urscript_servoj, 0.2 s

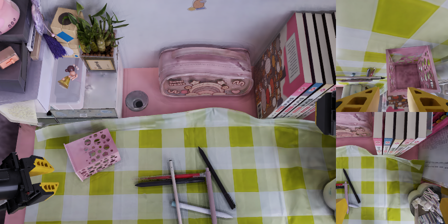R joints -12 78 97 -84 -7 -11, 274 -270 305, 44 3 -90, 1 -100 -3, 94. L joints 38 91 51 -63 41 -66, 228 275 79, 27 -61 -74, 93 36 4, 27. Camera 61 31 813, 39 -1 -92, -2 -100 0
servoj([-0.2165, 1.3551, 1.6933, -1.4725, -0.1145, -0.1848]) # right
rq_move(0) # right
servoj([0.6688, 1.5936, 0.8854, -1.0970, 0.7101, -1.1592]) # left
rq_move(181) # left

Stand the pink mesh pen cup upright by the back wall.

servoj([0.5382, 1.4671, 0.6953, -0.8568, 0.7590, -1.4816]) # left
rq_move(185) # left
